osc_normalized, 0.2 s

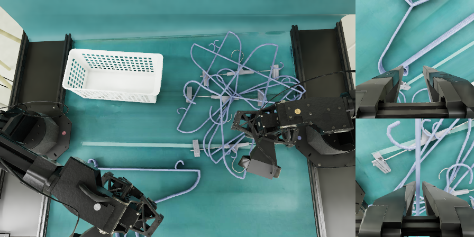R -18 -203 154, 2 -2 -100, 31 95 -2, 3. L -187 113 209, 3 3 -100, 61 79 4, 23. Camera -144 5 799, 26 1 -97, 0 -100 -1

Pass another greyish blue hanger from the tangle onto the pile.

[-0.029, 0.026, 0.049, -0.001, -0.001, 0.197, 1.00, 0.145, -0.073, 0.052, 0.004, 0.003, -0.229, 0.15]
